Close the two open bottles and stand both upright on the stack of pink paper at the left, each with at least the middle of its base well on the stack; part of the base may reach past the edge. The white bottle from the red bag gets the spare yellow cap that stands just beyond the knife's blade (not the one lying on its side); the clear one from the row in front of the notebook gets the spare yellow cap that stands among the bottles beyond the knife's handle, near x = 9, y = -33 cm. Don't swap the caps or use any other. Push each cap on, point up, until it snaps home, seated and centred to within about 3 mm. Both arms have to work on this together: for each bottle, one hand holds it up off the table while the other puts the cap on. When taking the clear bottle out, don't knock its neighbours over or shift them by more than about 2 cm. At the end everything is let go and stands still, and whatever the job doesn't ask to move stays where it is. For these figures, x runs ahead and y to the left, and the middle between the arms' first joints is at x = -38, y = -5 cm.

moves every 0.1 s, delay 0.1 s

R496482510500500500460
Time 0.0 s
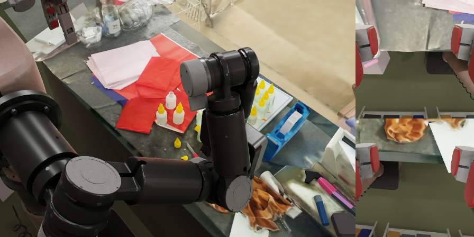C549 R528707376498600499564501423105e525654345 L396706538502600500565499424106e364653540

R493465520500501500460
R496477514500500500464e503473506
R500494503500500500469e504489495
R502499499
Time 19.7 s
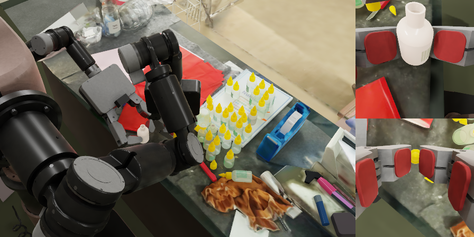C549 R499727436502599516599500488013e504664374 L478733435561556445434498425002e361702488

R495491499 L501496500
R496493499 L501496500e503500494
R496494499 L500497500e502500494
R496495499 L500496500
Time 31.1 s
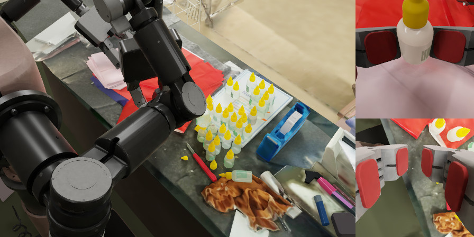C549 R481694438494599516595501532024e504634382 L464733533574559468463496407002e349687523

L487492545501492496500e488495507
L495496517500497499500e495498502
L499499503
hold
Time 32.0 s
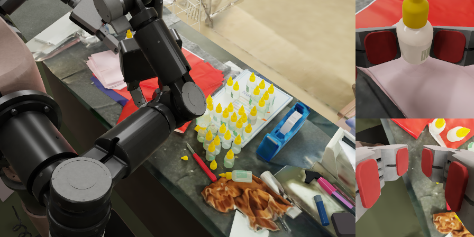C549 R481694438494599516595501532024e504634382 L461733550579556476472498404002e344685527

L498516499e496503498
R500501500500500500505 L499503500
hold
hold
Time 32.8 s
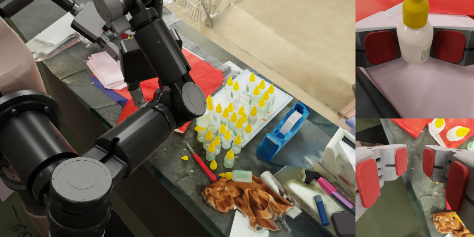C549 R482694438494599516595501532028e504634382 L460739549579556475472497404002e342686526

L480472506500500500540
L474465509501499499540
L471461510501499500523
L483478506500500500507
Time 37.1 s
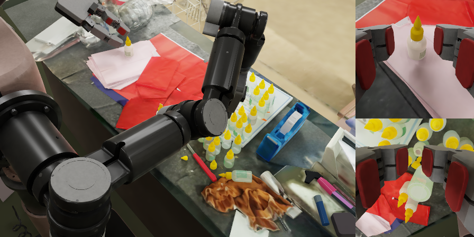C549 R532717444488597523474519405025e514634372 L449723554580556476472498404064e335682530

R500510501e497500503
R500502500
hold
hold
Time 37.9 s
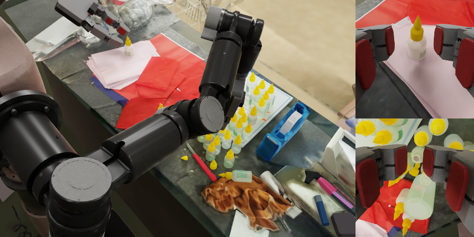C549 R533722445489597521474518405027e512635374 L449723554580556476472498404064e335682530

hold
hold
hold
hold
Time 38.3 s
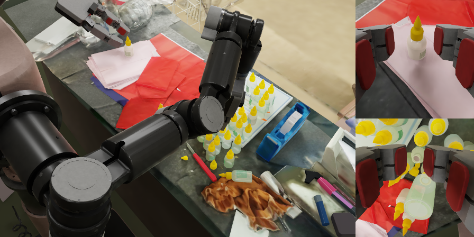C549 R533722445489597521474518405030e512635374 L449723554580556476472498404064e335682530

R499510502e499506501
R495529506e499518502
R492533505e499521501
R495517501e499510501
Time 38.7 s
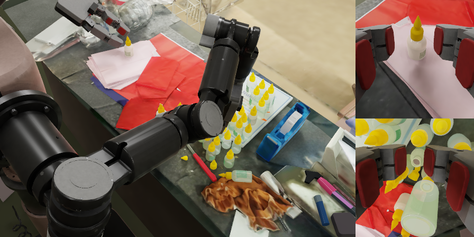C549 R531730447489597521474518405030e512639374 L449723554580556476472498404064e335682530

R499504500
hold
hold
hold
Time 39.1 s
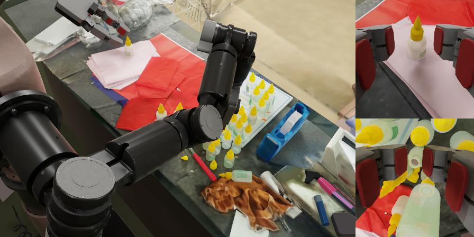C549 R531732447489597521474518405026e512641374 L449723554580556476472498404064e335682530

hold
hold
hold
hold
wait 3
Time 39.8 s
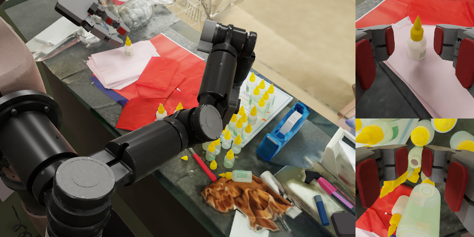C549 R531732447489597521474518405024e512641374 L449723554580556476472498404064e335682530

hold
hold
hold
hold
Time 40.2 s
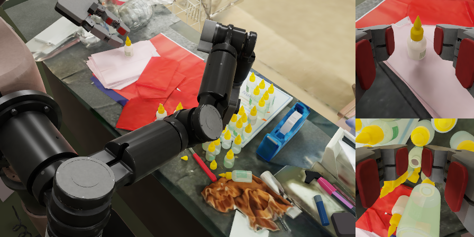C549 R531732447489597521474518405027e512641374 L449723554580556476472498404064e335682530

hold
hold
hold
hold
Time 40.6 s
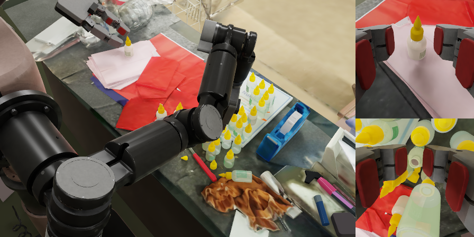C549 R531732447489597521474518405027e512641374 L449723554580556476472498404064e335682530

hold
hold
hold
hold
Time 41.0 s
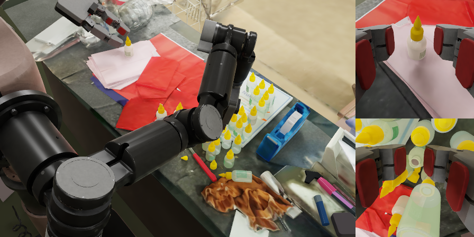C549 R531732447489597522474518405029e512641374 L449723554580556476472498404064e335682530

hold
hold
hold
hold
hold
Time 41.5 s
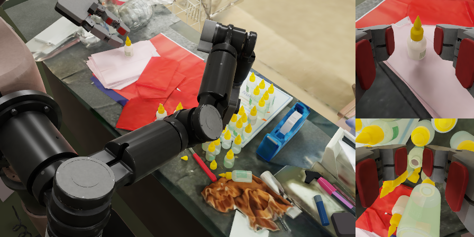C549 R531732447489597522474518405027e512641374 L449723554580556476472498404064e335682530

hold
hold
hold
hold
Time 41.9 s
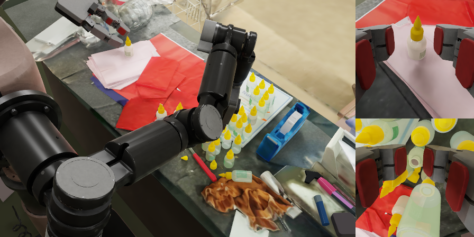C549 R531732447489597522474518405028e512641374 L449723554580556476472498404064e335682530

hold
hold
hold
hold
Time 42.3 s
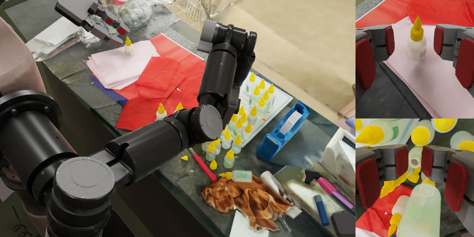C549 R531732447489597522474518405024e512641374 L449723554580556476472498404064e335682530

hold
R501500500500500500491
R500500499500500500491
hold
R500500500500500500505
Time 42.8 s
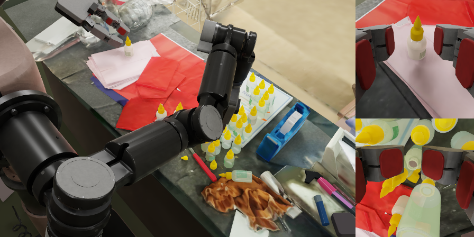C549 R531732447489597522474518405011e512641374 L449723554580556476472498404064e335682530

hold
hold
hold
hold
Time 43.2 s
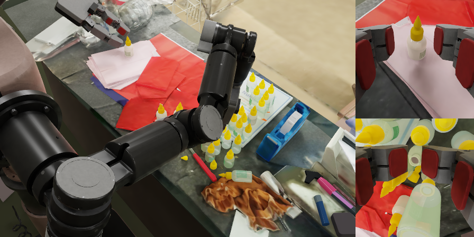C549 R531732447489597522474518405014e512641374 L449723554580556476472498404064e335682530

hold
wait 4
R501498500 L500494498500500500484
R501495500 L499488496500500500484
R501494499 L499487496
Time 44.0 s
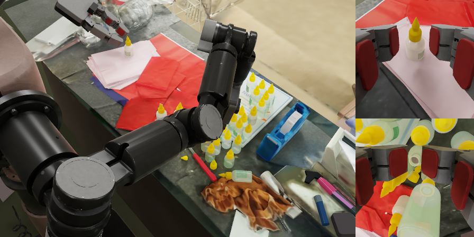C549 R531731447489597521474518405015e512641374 L449722552579556476472498404050e335682530

R501496500 L500492498
R501492500501500500500 L499488497
R502486499 L499481494
R503481498502500499500 L502482489
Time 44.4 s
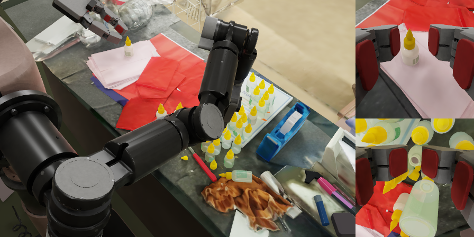C549 R531728447489597522474518405015e513640373 L448716550579556475472497404046e335682530

R503478498e508500490 L504484485
R505475497503499499500 L505484484
R506470497503500499500 L505484484
R505477497 L504489488
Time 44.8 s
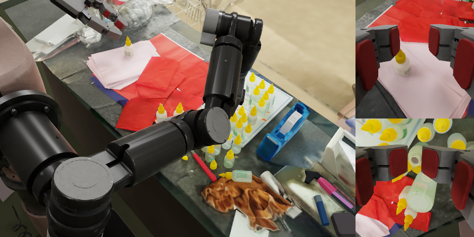C549 R533718445490596525475522406015e516638370 L450708545580556476473498404047e335682530

R502484497 L503493493
R502487496 L502494494
R502487497501500500500 L502494494
R502487497 L502494494
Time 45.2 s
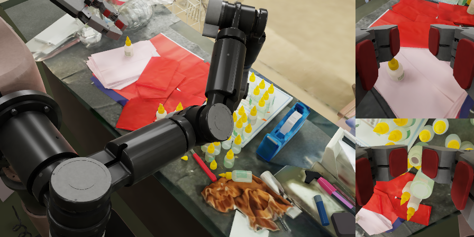C549 R534711444490596526475523406015e516634369 L451705541579556476472498404047e335682530

R502489497 L501495495
R499489496 L501496496
R498489493 L502496496
R498489493 L502495495
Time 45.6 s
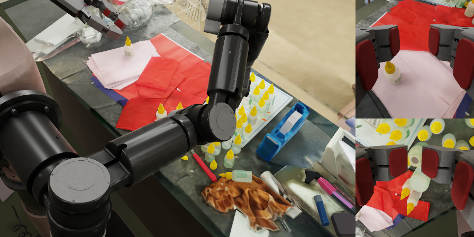C549 R534706442490596526475523406015e517632367 L451703539579556476472498404047e336682530

R498489492499500500500 L501495495
R498489492 L501496496
R498489493499500500500 L502496495
R498489493 L502495495
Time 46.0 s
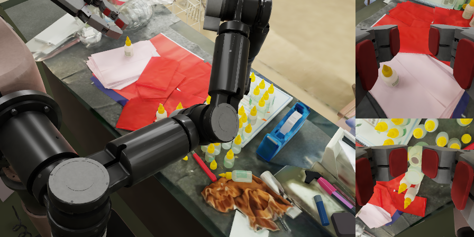C549 R533701438490596525475522406015e518630366 L452701537579556476472498404047e336682531

R498493496 L501497497
R497493496499500501500 L501497497
R496491493 L501496496
R496489493 L501496496
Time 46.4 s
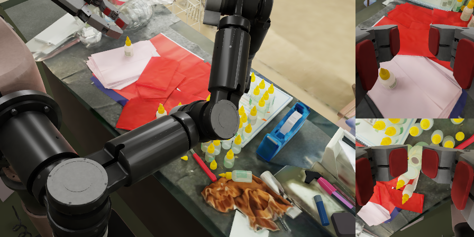C549 R532698435489597524474520405015e518628365 L452700535579556476472498404047e337682531

R496490492499500500500 L501496496
R495490492 L501496496
R495490493499500500500 L502496496
R496491493 L502496496
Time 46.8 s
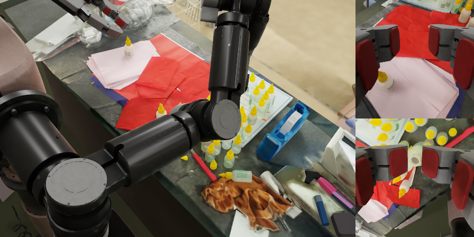C549 R530693432489597522475519405015e518626364 L453698533579556476472498404047e338681531

R496491494499500500500 L501496496
R496492496 L501496496
R496493496 L501497497e507501498
R496494496 L501497497e507501498
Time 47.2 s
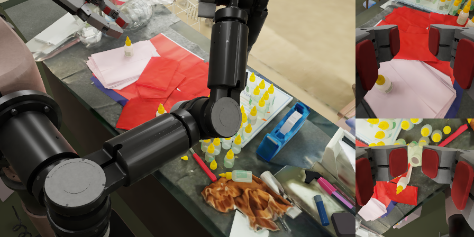C549 R528690429489597521474517405015e518625364 L453697531579556476472498404047e338681531

R496495496 L502496497
R496495497 L501497498
R497495498 L500498498
R497496498 L500498498
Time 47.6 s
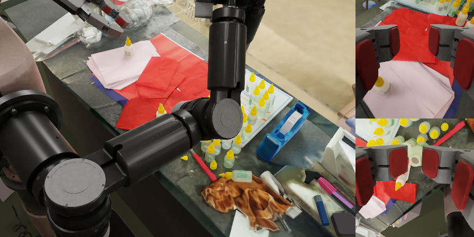C549 R526688428489597521475517405015e519624363 L454695531579556476472498404047e340681531

R497496497 L501498498
R498496498 L501499499
R498497498 L500499499
R498497498 L500499499
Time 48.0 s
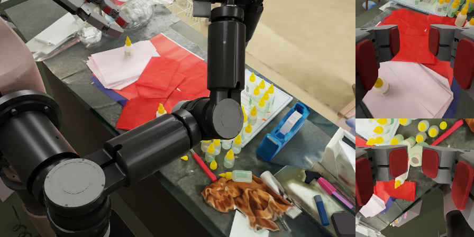C549 R525686427489597521475518405015e519624363 L454695530579556476472498404047e340681531

R499498499 L501499499
R499498499 L501499499
R498498499 L500499499
R498498499 L500499499e506501498
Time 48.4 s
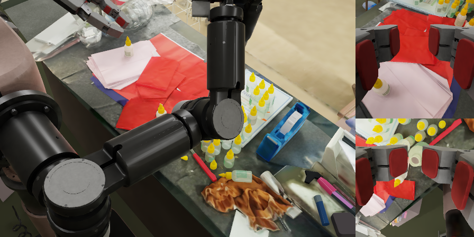C549 R524685426489597521475518405015e519624362 L454694529579556476472498404047e341681531

R499498499 L500499499e507501498
R499498499 L501498499
R499498499
R499499499 L500499499
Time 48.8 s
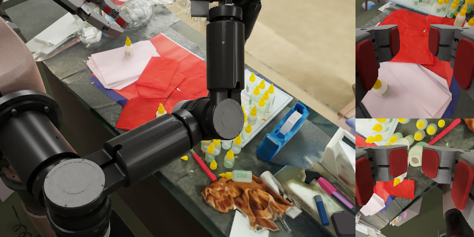C549 R523684426489597521475517405015e519624362 L454694529579556476472498404047e342682530

R499499499
R499498499 L501499499
R499498499
R499498499 L500499499
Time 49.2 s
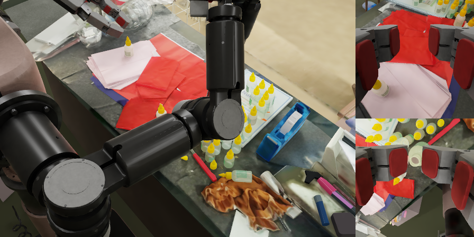C549 R523684425489597521475517405015e519623362 L454694529579556476472498404047e342681530

R499498499
hold
hold
hold
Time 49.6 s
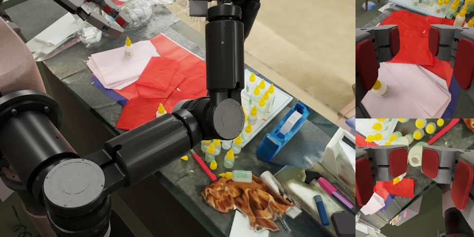C549 R523683425489597521475518405015e519624362 L454693529579556476472498404047e342681530

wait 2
R499507500499498500500e500505502
R495525502497493498500e500518506
R487546505496487496500e499534511
R475562506496482495500e496548512
R462570507497478496500e492557512
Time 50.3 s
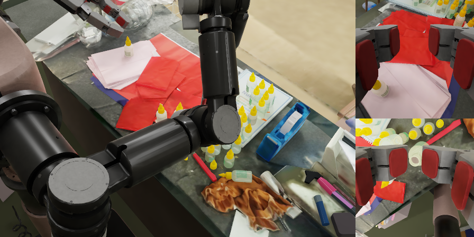C549 R519697426491598515489514402015e518634365 L454693529579556476472498404047e342681530

R449570506498475499500e486559510
R438562505501475502500e482557507
R437549503503478504500e481551503
R446534501503483504500e483538501
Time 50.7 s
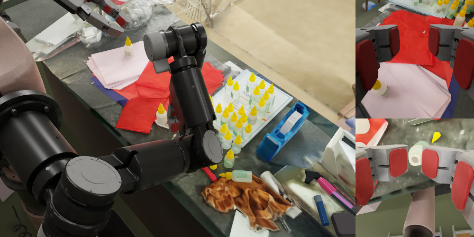C549 R496725429487599511525514404015e513657369 L454693529579556476472498404047e342681530

R465518500502490503500e489522500
R486506500501497501500e496508500
R497501500
hold
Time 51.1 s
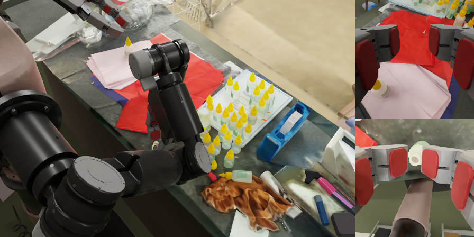C549 R484731430482598512536518409015e509666369 L454693529579556476472498404047e342681530

hold
hold
R501499500500500500519
R501499500500500500519
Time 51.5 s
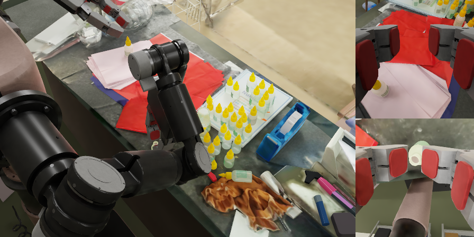C549 R484731430482598512536518409022e509666369 L454693529579556476472498404047e342681530

R501487500
R503475499500500500505
R510474497500500500506
R516477495500500500505
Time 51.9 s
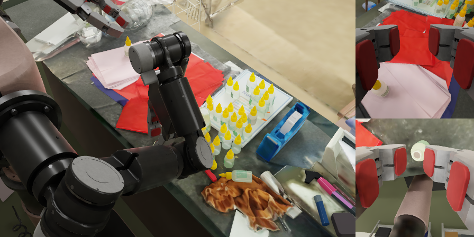C549 R486725429482598512536518409030e510662370 L454693529579556476472498404047e342681530

R510488498
R502497500
hold
hold
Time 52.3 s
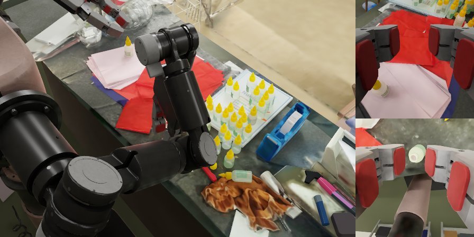C549 R489720428483598512536518409034e511659370 L454693529579556476472498404047e342681530

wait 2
R501500500500499500500e501500499
R505501499501496499500e502499497
R510502498501493498500e505499495
R515503496502491496500e507498493
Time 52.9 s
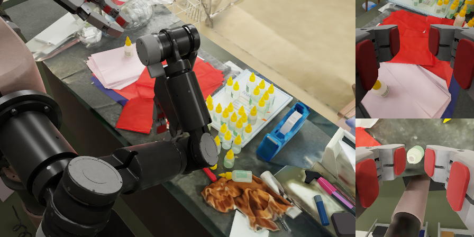C549 R490720428483598512541518410033e512658369 L454693529579556476472498404047e342681530

R519503495502489495500e509499490
R522504494502486495500e510497489
R524504493503485495500e511497486
R526504491502484494500e512496485
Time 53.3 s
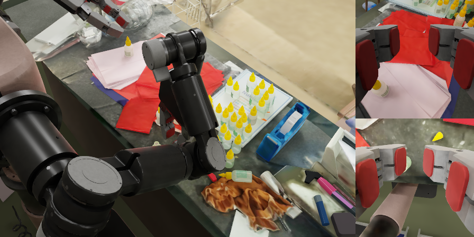C549 R499722425487598513559518421029e516657365 L454693529579556476472498404047e342681530

R528504490502482493500e511495485
R529503489502482493500e511495483
R529503488501482493500e511494483
R528502488501482493505e510493484
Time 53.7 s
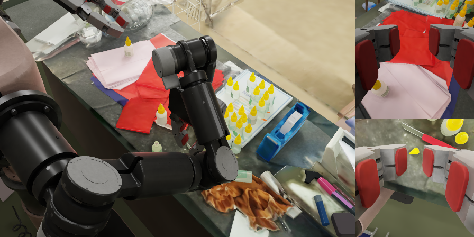C549 R511724421494599513580513442027e521655358 L454693529579556476472498404047e342681530

R527502488500483494506e509494484
R525502488500484494506e508494486
R522501489500486495500e507495486
R519501490500488496500e506495488
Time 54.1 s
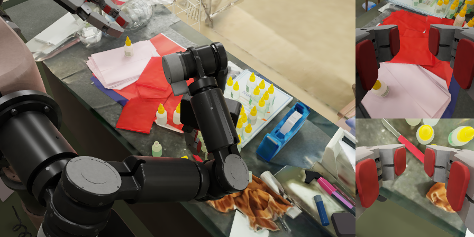C549 R521724416499599513594505466032e524653351 L454693529579556476472498404047e342681530

R515500492500491496500e505496490
R511500493499493497500e503496494
R506500496499496498500e502498497
R502500499e501499498
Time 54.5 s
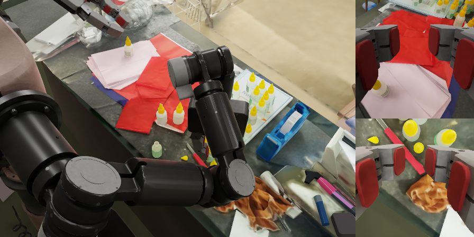C549 R527724413503599513598500479034e526651347 L454693529579556476472498404047e342681530

hold
hold
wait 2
L502504497e501501499
L506515488499502502500e504504496
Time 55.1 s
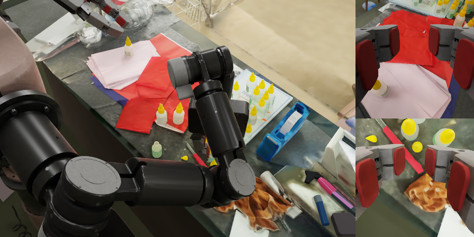C549 R527724413503599513598500479034e526651347 L454693528579556476472498404047e343682530

L511529476498504504500e508508492
L515539464499506505500e511513487
L517547450499508506500e513517482
L518549438498509505500e514520477
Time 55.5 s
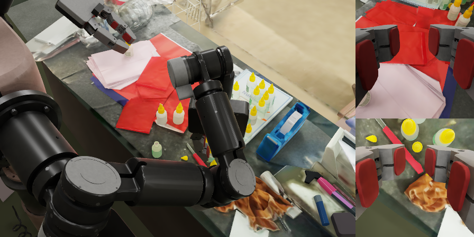C549 R527724413503599513598500479033e526651347 L460707516574560470466495406047e346686525

L517547428498511503500e514521472
L516541420499512502500e514520469
L515532415500512500500e515518468
L513521413500513498500e513516466
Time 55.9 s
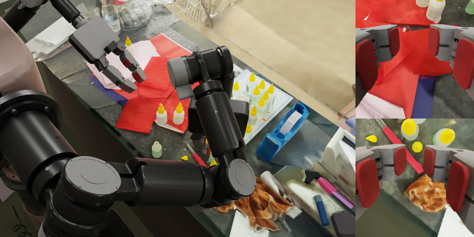C549 R527724413503599513598500479029e526651347 L468726485566562458452492413047e352695514

L511511415500512496500e512514467
L509502425500510494500e509511470
L506496436500509494500e507508474
L504494453500507496500e507505481
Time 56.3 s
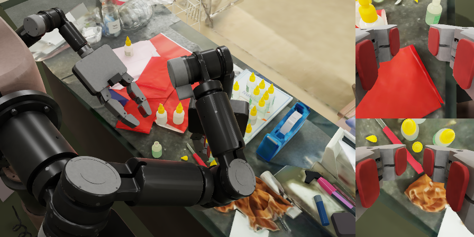C549 R527724413503599513598500479029e526651347 L472729451562558448438496422047e357700501

L502495472500504498500e504502488
L501498490e500501496
hold
hold
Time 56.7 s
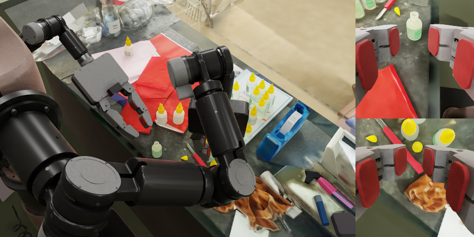C549 R527724413503599513598500479028e526651347 L473728441561556445434499425047e359701496

hold
R501500499500500500505
R500500500500500501505
R500500500500500500505
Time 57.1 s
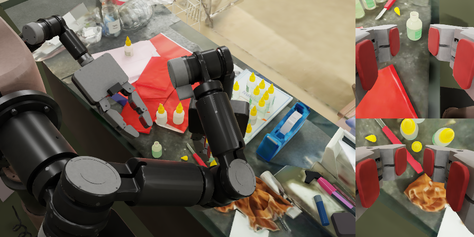C549 R527724413503599513598500479030e526651347 L473728441561556445434499425047e359701496

hold
hold
hold
hold
